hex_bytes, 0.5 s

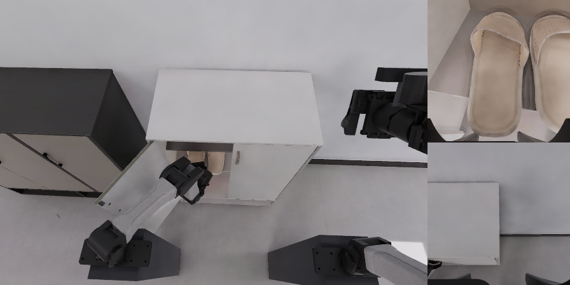R 354 525 318, 3 68 74, 100 0 -4, 73. L -95 1209 419, -9 64 76, 99 -3 14, 52. Camera 736, -1 89 46, 100 1 0

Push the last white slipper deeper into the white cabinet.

80080080080080080000283883B73B7CB8467C04C5
